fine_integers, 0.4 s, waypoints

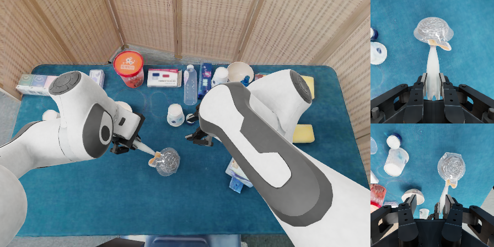R 465 26 245, -2 57 -82, -100 -4 0, 47. L 421 205 161, -6 -23 -97, -97 26 0, 19. Camera 243 21 854, 36 4 -93, 13 -99 1
46480,2594,24549,-19203,18404,5911,4697,42099,20496,16105,17935,-23303,2215,1922

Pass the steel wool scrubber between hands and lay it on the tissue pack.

45483,2792,24696,-19395,18209,6085,4700,44503,15275,17542,20579,-21022,2695,42
